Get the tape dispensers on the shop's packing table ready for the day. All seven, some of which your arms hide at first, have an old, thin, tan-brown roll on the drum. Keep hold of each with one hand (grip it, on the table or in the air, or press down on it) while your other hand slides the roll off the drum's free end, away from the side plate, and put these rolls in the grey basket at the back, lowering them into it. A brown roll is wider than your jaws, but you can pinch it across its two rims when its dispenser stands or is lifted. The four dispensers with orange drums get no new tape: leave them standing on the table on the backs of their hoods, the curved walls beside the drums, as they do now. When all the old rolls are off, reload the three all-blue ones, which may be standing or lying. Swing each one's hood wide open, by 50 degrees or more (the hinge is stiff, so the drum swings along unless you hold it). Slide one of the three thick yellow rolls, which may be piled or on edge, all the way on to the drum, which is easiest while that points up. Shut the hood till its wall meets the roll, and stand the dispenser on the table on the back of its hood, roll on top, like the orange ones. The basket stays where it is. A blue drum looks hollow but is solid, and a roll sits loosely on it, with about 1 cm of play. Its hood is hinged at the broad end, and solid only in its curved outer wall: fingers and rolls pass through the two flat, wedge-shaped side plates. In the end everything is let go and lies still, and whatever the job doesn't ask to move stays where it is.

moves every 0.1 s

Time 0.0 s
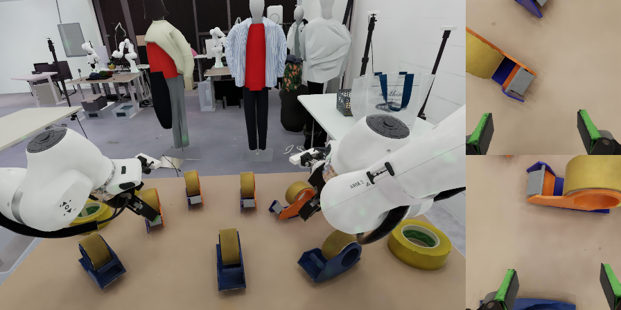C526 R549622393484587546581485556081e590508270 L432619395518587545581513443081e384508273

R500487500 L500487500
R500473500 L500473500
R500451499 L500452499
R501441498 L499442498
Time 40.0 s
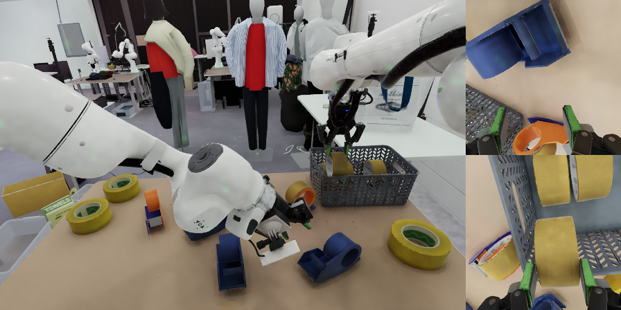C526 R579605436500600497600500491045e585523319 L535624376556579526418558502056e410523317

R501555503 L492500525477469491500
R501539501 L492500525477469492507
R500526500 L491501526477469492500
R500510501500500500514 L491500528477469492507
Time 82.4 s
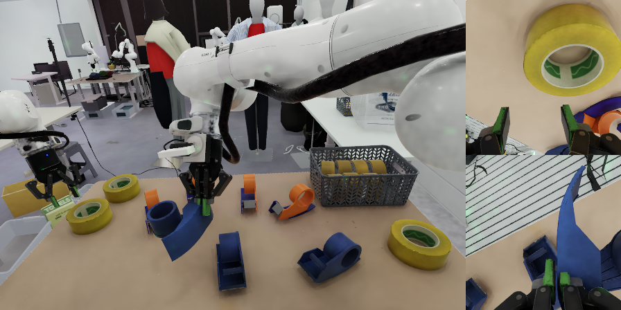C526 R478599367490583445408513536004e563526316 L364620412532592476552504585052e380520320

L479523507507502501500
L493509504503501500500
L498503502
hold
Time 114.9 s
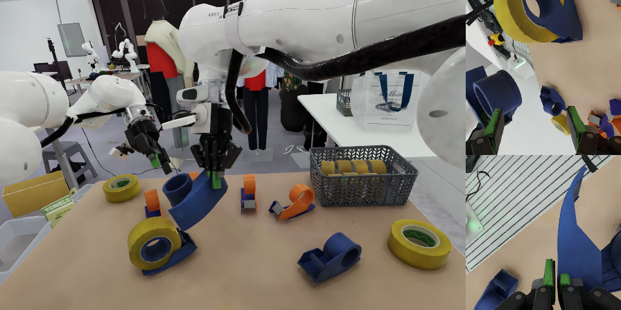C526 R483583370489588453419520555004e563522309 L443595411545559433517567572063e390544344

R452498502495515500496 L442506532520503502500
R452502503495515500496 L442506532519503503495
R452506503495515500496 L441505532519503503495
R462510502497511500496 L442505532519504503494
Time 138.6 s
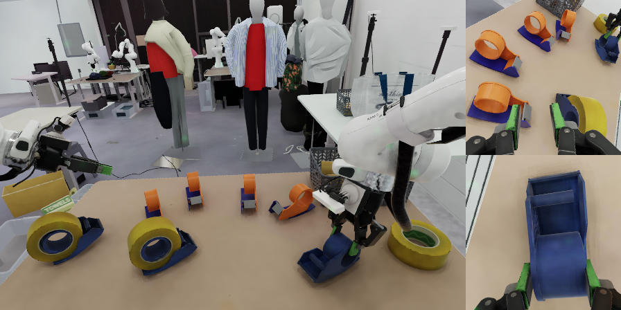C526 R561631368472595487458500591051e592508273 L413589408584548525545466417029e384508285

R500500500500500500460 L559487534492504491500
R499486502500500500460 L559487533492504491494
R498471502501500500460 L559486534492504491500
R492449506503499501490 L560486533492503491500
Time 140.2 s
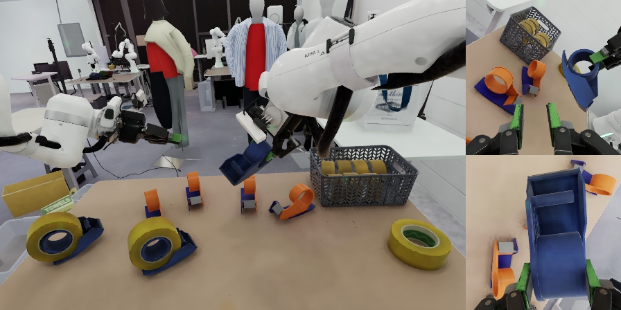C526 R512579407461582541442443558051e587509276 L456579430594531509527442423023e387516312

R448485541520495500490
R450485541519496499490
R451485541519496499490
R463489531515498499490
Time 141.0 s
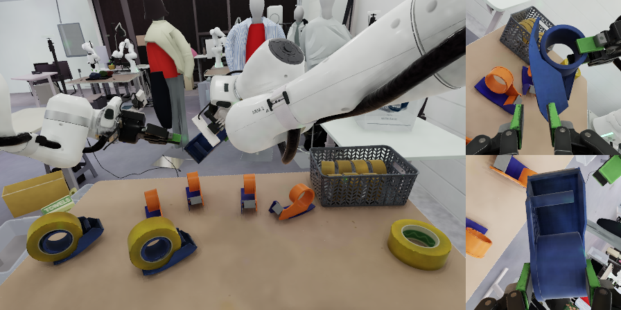C526 R487572427458565563437429532051e577512294 L456579430594531509527442423023e387515312

hold
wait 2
L506503498494495502500
L511506495489489504500
L523509495489487504500
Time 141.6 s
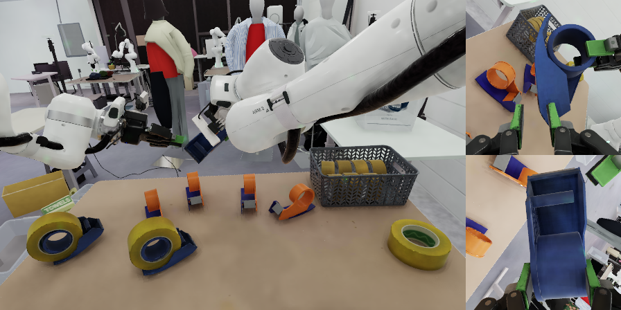C526 R487572427458565564437429532051e577512294 L459581429592536515536436432023e389514309

L529510497491488502500
L528513504495494501500
L523511507
L511504506500500499477
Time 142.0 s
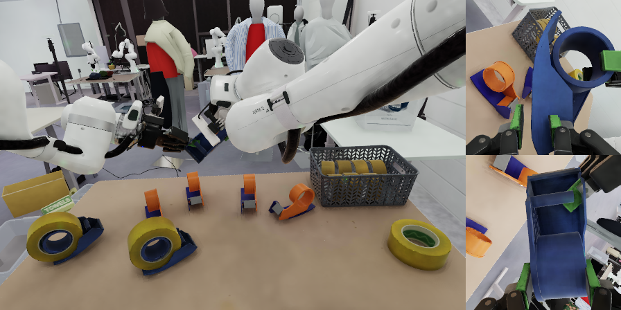C526 R487572427459565564437429532051e577512294 L469585430590539519542433439021e392514308

L503501504500499499477
L500498501500500499481
L500499500500500500490
hold
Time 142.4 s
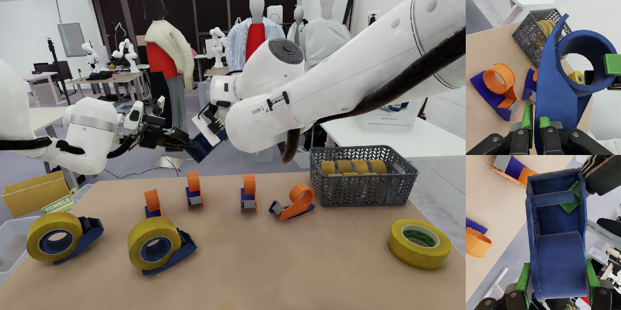C526 R487572427458565564437429532051e577512294 L470585430590539520542433439004e392514309

hold
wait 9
R500499498502502499490 L500500500499499500496
R500498496504504498490 L500500500498498500496
R501497492507507497490 L499501499497497501496
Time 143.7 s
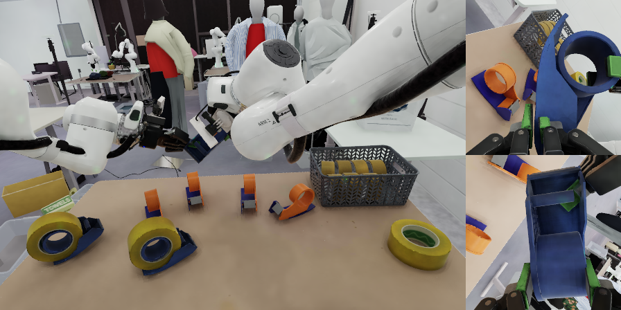C526 R487571427462564567437429531051e577512293 L470585430590539520543432441004e392514308

R501497489509509496490 L499501498496496502496
R499498488508509496490 L498501498495494503496
R500497491508509496490 L499500500497496502496
R499496489511512495490 L498500500497495502496
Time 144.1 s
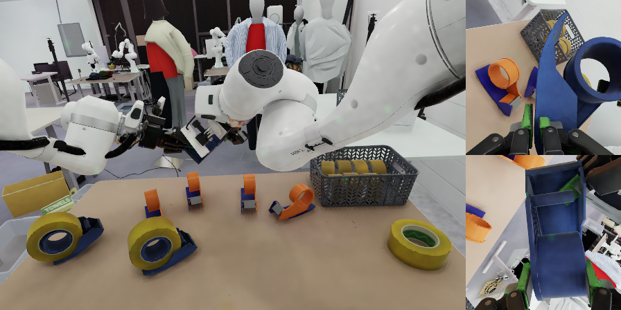C526 R487570423474557578436429531051e578511291 L469586430587543523549430447004e392513306

R498496487513514495490 L498500500495494502496
R497497485514515494490 L497501499494492503496
R497497486512513495490 L498499499495494503496
R497499489509511496490 L498500500495495502496
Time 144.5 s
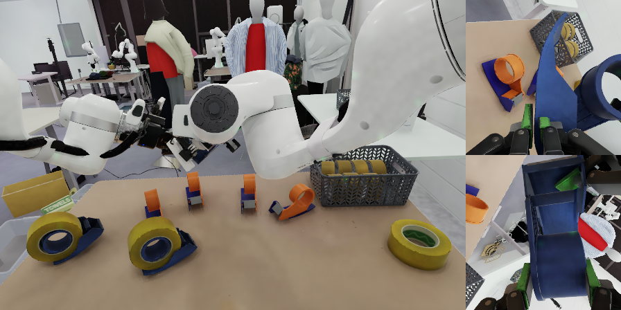C526 R486569418494543590436429530051e576511288 L468587429583548527555429457004e392512303

R498500492507508497490 L499500501496496501496
R497500494506506498490 L498500501497496501496
R498500496503503499490
R499500498
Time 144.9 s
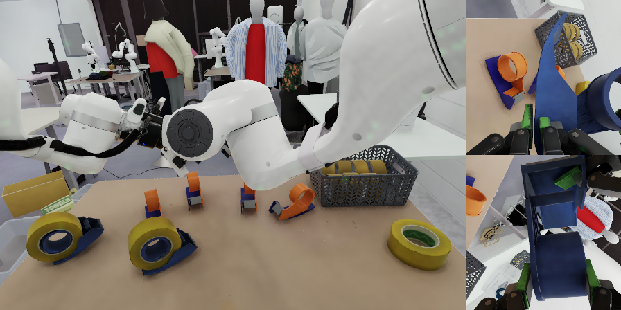C526 R486569416502537593436429530051e574512288 L468587429582550528558428461004e393512302

hold
hold
hold
R500500499499500500522
R500500499500500500522
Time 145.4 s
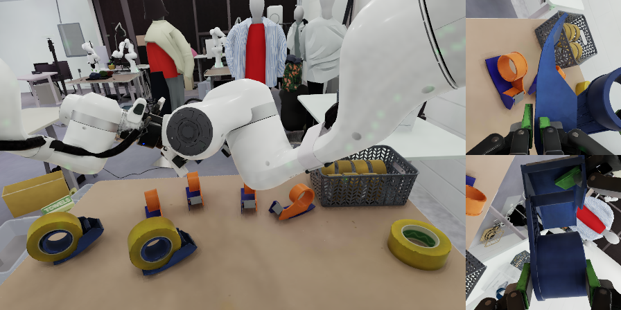C526 R485568416502538593436429530054e574512288 L468587429582550528558428461004e393512302

R500501499500500500522
R500501499500500500515
R501500499500500500506 L502500498
L500500499
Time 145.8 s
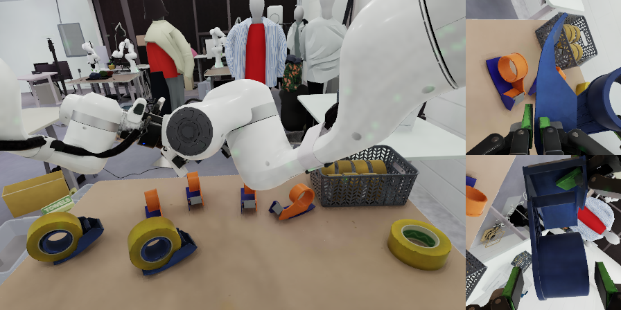C526 R485569416502538593436429530072e574511288 L468587429582550528558428462004e393512302

hold
hold
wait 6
R500494486
R500488471
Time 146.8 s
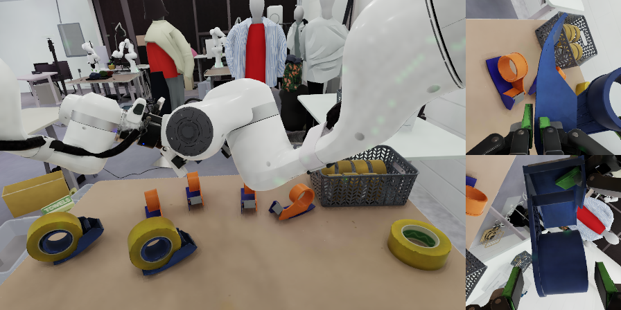C526 R485567413501537593436429530072e576511286 L468587429582550528558428461004e393512302

R520498461493504505500 L507505494504504508496
R541512464487507509500 L513510487508508516496
R558527475482510511495 L521516480511511524496
R560530479480511512495 L522520477514514528496
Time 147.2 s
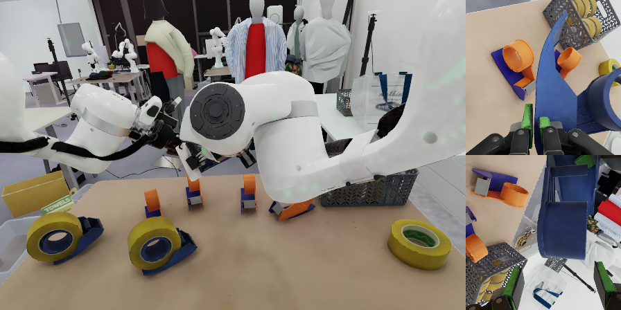C526 R502573400506554584451428550069e586509273 L474591422571566526566451443004e395511299

R560534480479513511494 L522520476517515530496
R559532481480514511500 L522516477518514528496
R560532480480516509495 L518511479517511524496
R560531480480516508500 L515509483515510520496
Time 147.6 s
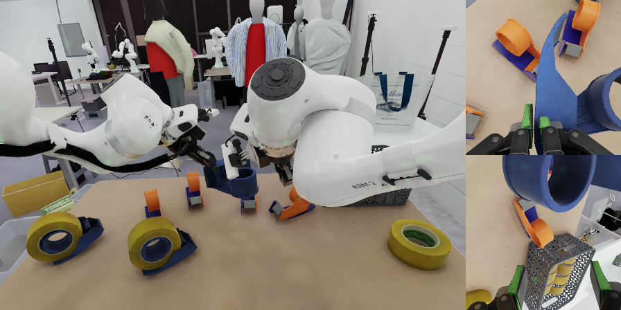C526 R528587392513577562476441577063e595509265 L483598413549581532563493422004e398511295

R559530479481517507495 L511513488513508515496
R559531479482518507500 L510519490511506512496
R559531480482519505495 L505514496506503506496
R559530481483519504500 L502504501
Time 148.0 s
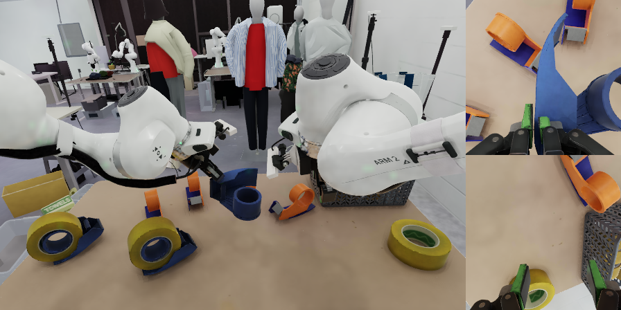C526 R550598384519590539502460592059e601510261 L487604408540583539556511418004e399511295

R559530481483519502495 L499496504
R559530481483519500500
R559530482484520499495
R558530484484521498500
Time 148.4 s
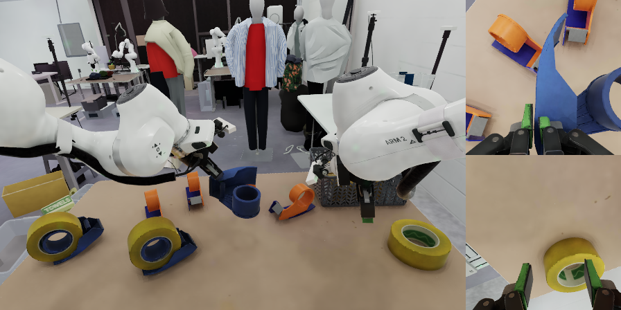C526 R579613374526596506534485593052e600510264 L486603409541583538556510418004e399511295

R558529483485521496500
R557527484485520494500
R543520489489515495500
R531514493492510496500
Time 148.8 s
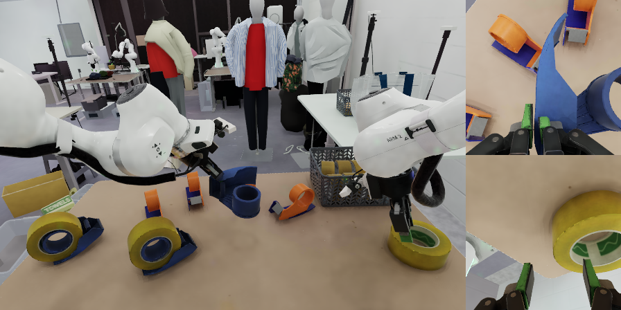C526 R600623367531593481556499583051e597509273 L486603409541583538556510418004e399511295

R512505498497505498500
R504501500
R499499502
hold
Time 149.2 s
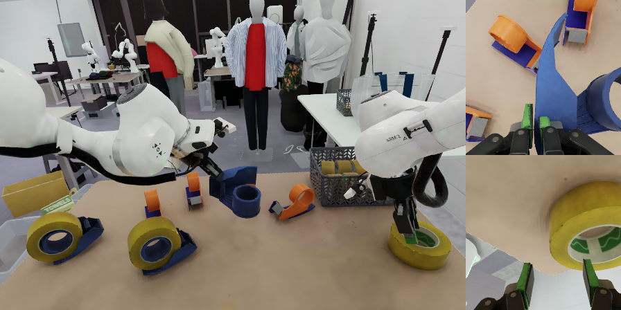C526 R602624367531592478558500581051e596509275 L486603409541583538556510418004e399511295

hold
R503508499
R506516497
R509524496
R509525497
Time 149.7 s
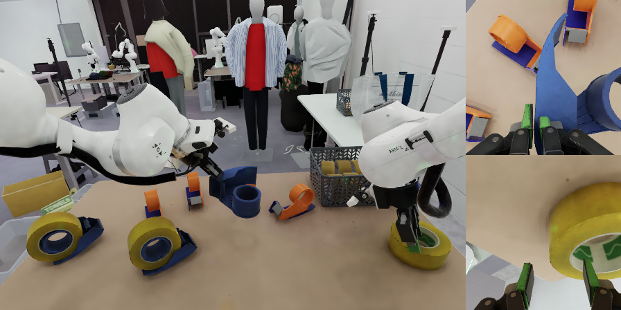C526 R605630365531592478559500581051e596509277 L486603409541583538556511418004e399511295

R507521498
R507519498
R504510499500500500460
R502504500500500500460
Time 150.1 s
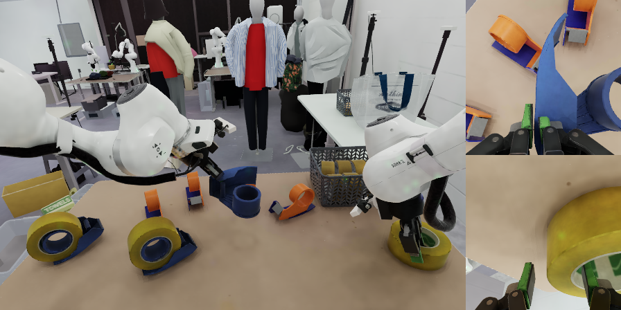C526 R607636364531592478559500581044e595509279 L486603409541583538556511418004e399511295

R500499502500500500460
R500499501500500500461
R500500500500500500471
R500500500500500500472
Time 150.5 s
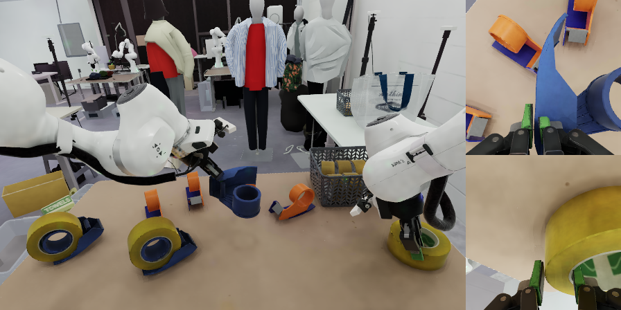C526 R607636364531592478559500581028e595509278 L486603409541583538556511418004e399511295

R498484501500499501472
R496469501500498501490
R482447502501491503490
R469439501501485504490
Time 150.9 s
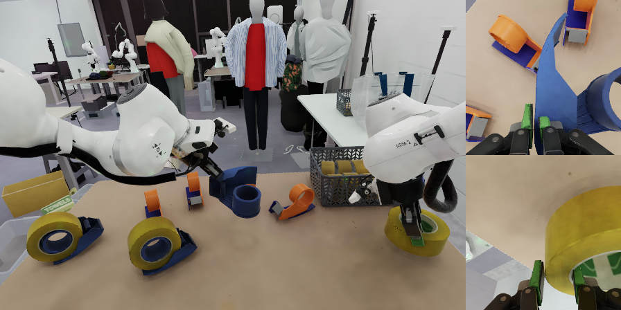C526 R602622365531593482550500586028e598509271 L486603409541583538556511418004e399511295

R452446501502479505490
R446455502503475506490
R439465505504471506490
R439466504504470505490
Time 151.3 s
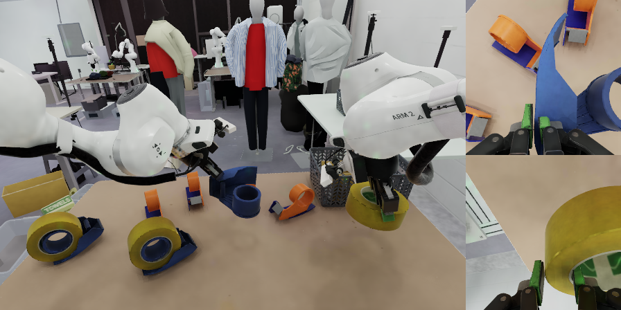C526 R579604367527596498513499599028e602510260 L486603409541583538556511418004e399511295

R439466505504470503490
R439466505504470501490
R445469505504474500490
R451472504504477500490
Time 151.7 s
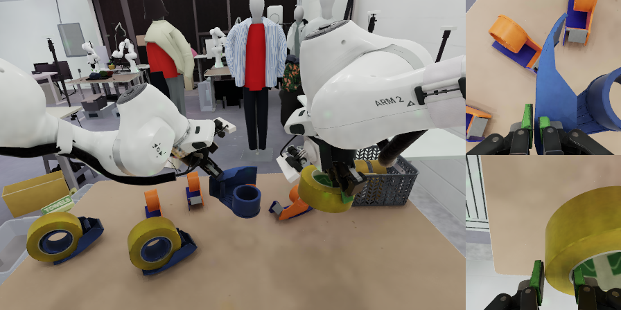C526 R555591369524596514472493596028e603511259 L486603409541583538556511418004e399511295

R458477508504480499490
R457478512504481498490
R454481527503485498490
R450483541502488498490
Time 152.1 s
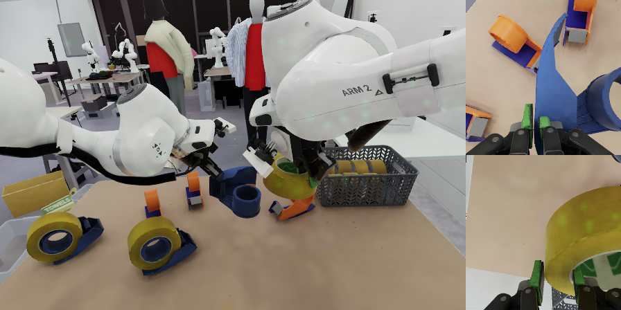C526 R536583376521595524448489585028e599509265 L486603409541583538556511418004e399511295

R462490543501494499490
R475495532
R493496513
R499495504
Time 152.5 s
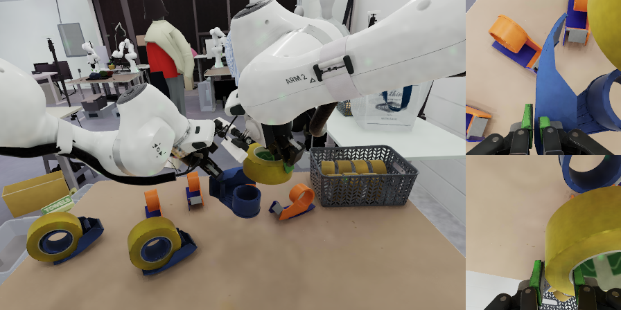C526 R527582386521594525446490583028e589508276 L486603409541583538556511418004e399511295

R501498499
hold
hold
hold
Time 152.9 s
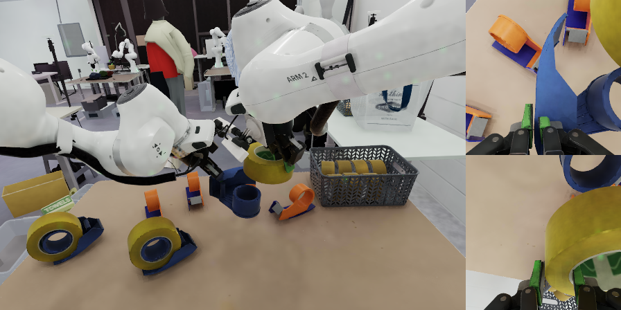C526 R528581386521594526445489583028e589508276 L486603409541583538556511418004e399511295

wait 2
R491505496501496499490
R482511491501492499490
R474517485502490498490
R474517485502489498490
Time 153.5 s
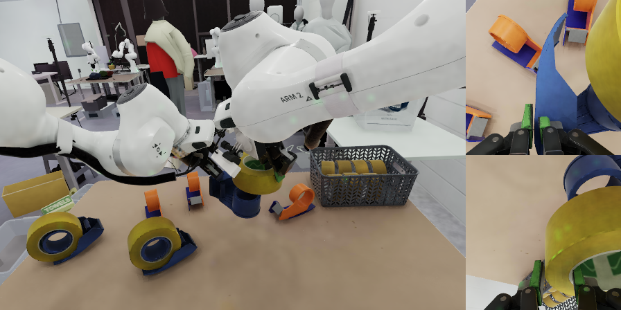C526 R520586382519594529436489576028e589508275 L486603409541583538556511418004e399511295

R481515491502492498490
R488514495501495499490
R496512501
R497511501
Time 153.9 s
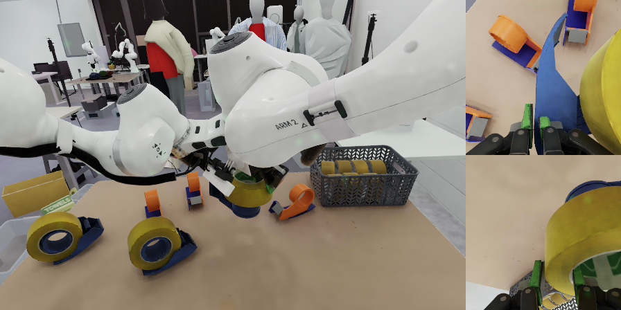C526 R515592380518593531431489571028e587509276 L486603409541583538556511418004e399511295

R499511502
R498513502
R498517502
R498519502
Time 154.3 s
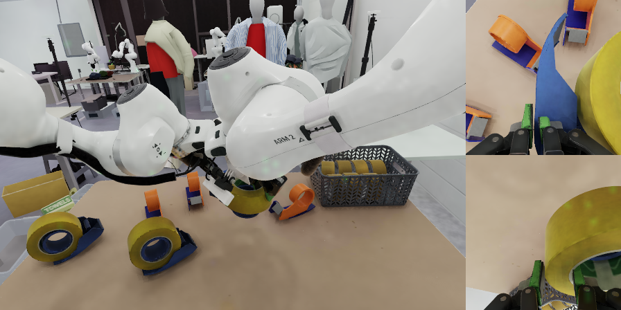C526 R515597380518593531431490571028e586509277 L486603409541583538556511418004e399511295

R498517503
R498514503
R499507502501500500516
R500502501501500499516
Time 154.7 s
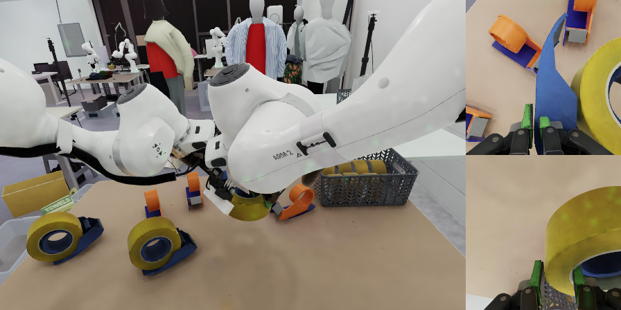C526 R514602381518593531431489571031e585509278 L486603409541583538556511418004e399511295

R500499500501500499516
R500500500500500499509
R501502499 L501497500
R501502500 L500498499
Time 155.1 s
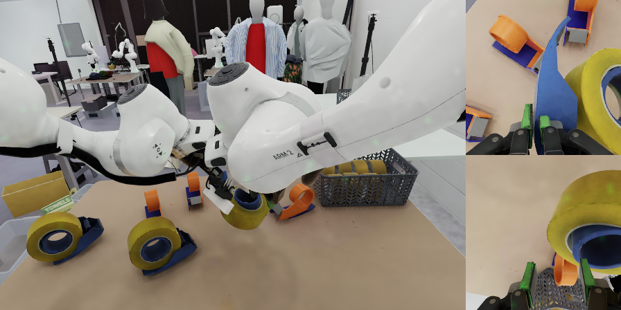C526 R514602381518593532430489571044e585509278 L486603410541583539556511418004e399511295

hold
hold
hold
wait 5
R500494499
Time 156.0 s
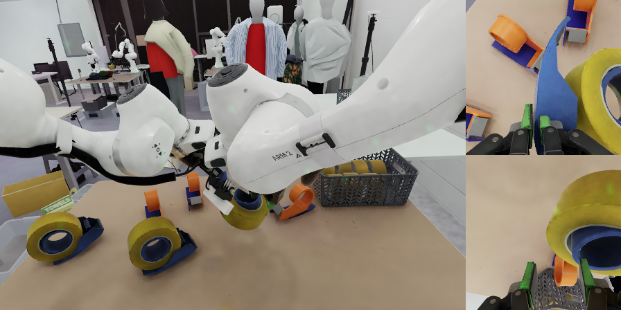C526 R514602381518593532430490571044e585509278 L486603409541583538556511418004e399511295

R501489499 L501501500
R501483497500502500500 L501501500499501499496
R502483495501503501500 L501502500
R498486485513510507510 L501504501497503497496
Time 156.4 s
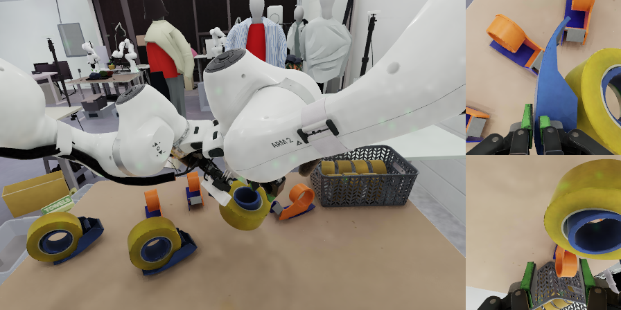C526 R514595380519592534435486574045e587509275 L486603409542583537555509417004e399511295

R496490476524516513510 L503505501496504496496
R495497470529517514517 L504506502495505494496
R498501481520512510509 L503503502498503496496
R494501489519512509508 L503504501497503496496
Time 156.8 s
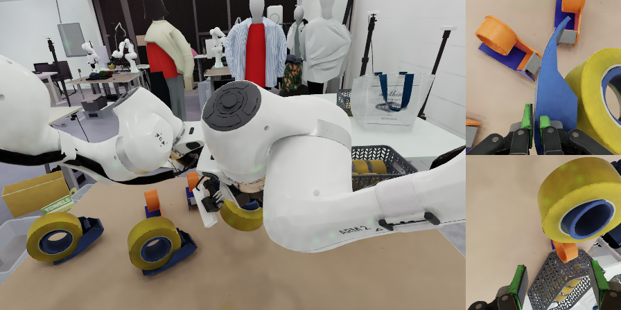C526 R512593371514579560457451576063e594509263 L487605409549582530551501414004e399512298

R495500491515510509500 L502502500498502498496
R491505484520510508509 L502504501497503497496
R492506488518510508509 L501502501498502498496
R487511488522512508507 L503505500497503496496
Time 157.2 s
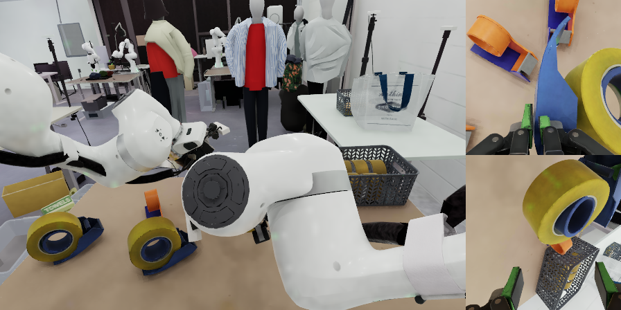C526 R508595366516562576475428564072e591510259 L487606409553581526548497412004e399512299

R488509489519511508500 L502502501498502497496
R485510491522511509507 L503504501497503497496
R488507495517508508507 L501502501
R485512494521509508505 L502503501497502497496
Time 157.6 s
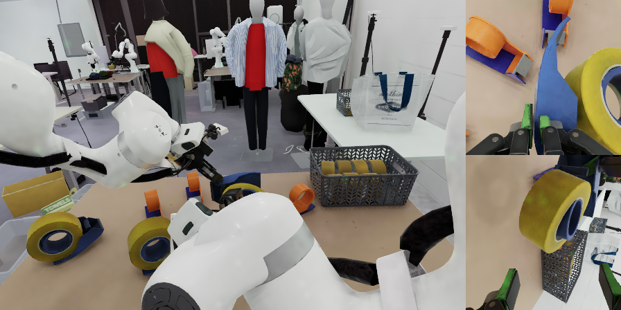C526 R503599362522541588493410543079e581510265 L488607409556580522545492411004e399513301

R490507496515507507500 L501502501499501498496
R486512498518509506500 L503504500498503497496
R486513507520512507500 L503504500497503497496
R483518507522512506500 L503504500497503496496
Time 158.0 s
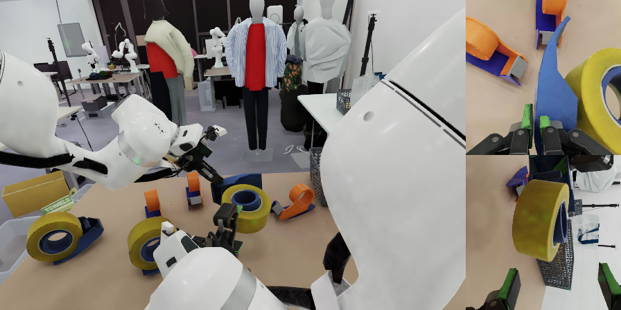C526 R499601362531521593506402520078e569512279 L489609409559579518542488410004e399513302

R483520505518509505500 L501503502498502497496
R490507505515505504500 L502502500498502497496
R491504501512504503500 L502503500498502498496
R496504501507502502500 L501501501
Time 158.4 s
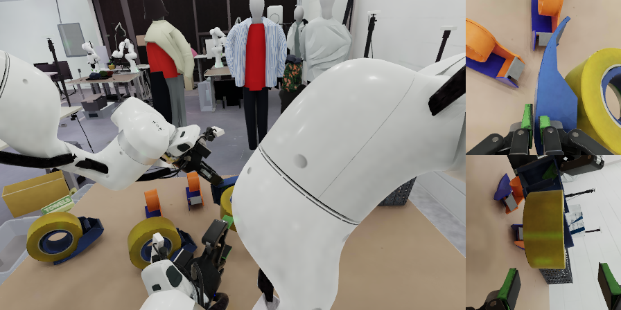C526 R493608364539502592514401496078e551523298 L489610409562577514539485409004e399514304

R498503501
hold
R502499499
R502500499
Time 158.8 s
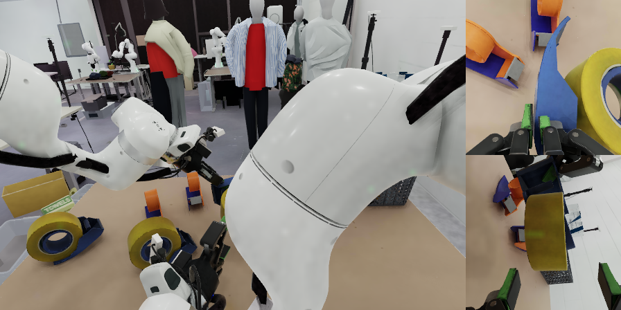C526 R492608364539500592514401494078e549525299 L489610409563577514539485409004e399514304

hold
hold
hold
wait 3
R505505511503499499500
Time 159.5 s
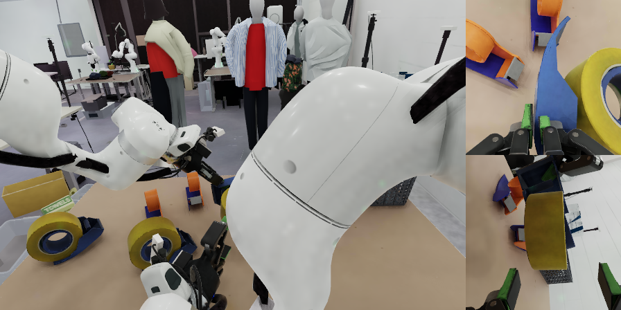C526 R493608364539501592514401495078e550524299 L489610409563577514539484409004e399514304

R510510522506497499500
R512510530505497499500
R510505530
R508496529
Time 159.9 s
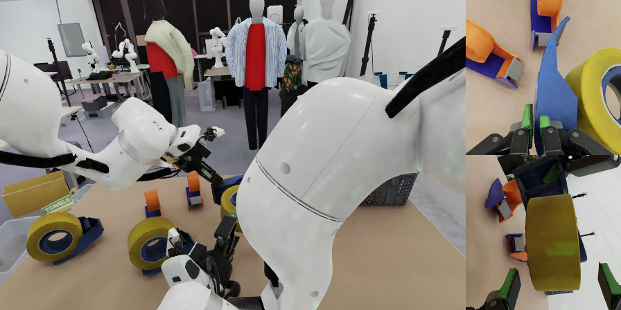C526 R498611374537495593513401490078e550525302 L489610409563577514539484409004e399514304

R509496529
R508499523498499497500
R506498517495499495500
R502496507492499491491
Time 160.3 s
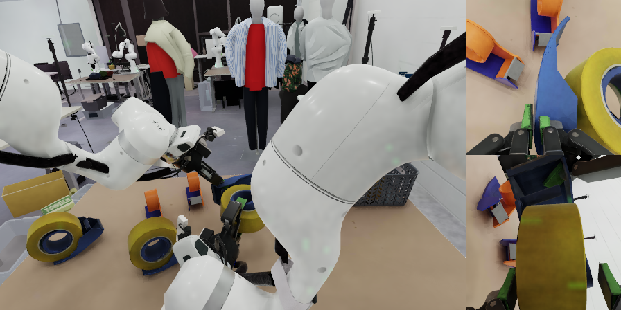C526 R501610384537498593507400495077e554523302 L489610409563577514539484409004e399514304

R501495502489498488491
R500497499491499490488
R500495500493499493495
R500497500497500496460
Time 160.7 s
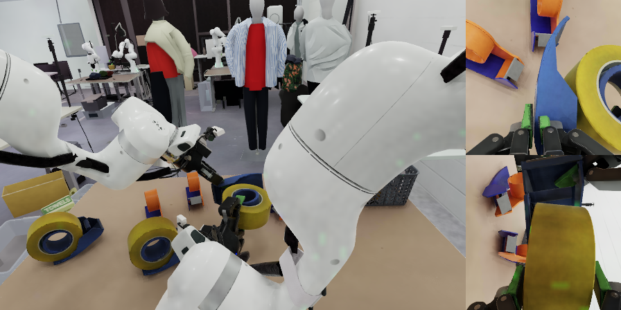C526 R501609384535505593494400507064e558520299 L489609409563577514539484409004e399514304

R500498501499500499460
R500498500500500499460
R499498500500500500460
R499498500501500500460
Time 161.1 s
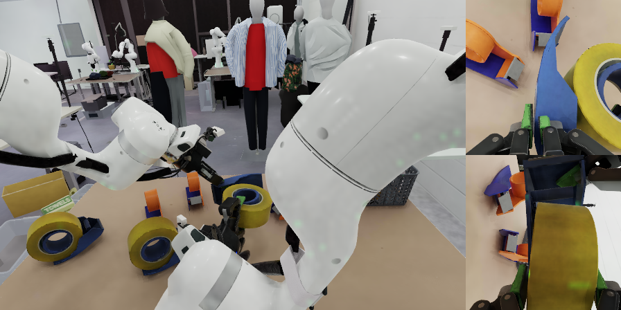C526 R502609384535506593494401508060e558520299 L489610409563577514539484409004e399514304

R499498500501500500460
R499498501
hold
hold
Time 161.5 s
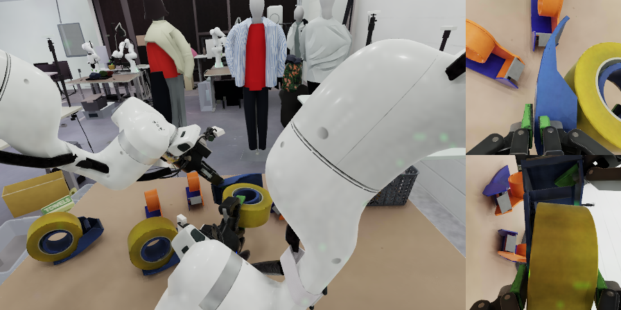C526 R502608384535505593494400508060e558520299 L489610409563577514539484409004e399514304

hold
hold
hold
R500499501500498500490 L501501499500502500496
R501500501 L502500499500503500496
